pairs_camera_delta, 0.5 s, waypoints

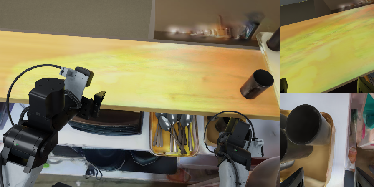R 349 198 820, 46 14 88, 3 98 -17, 60. L -149 -13 631, 32 -45 83, 92 37 -15, 83. Camera 942, 5 -46 -89

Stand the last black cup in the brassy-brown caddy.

R: position x=-7 y=-68 z=-126 rotation rx=-7.7 ry=+0.5 rz=-35.4 grip=+38 | L: position x=+0 y=+0 z=+0 grip=+1
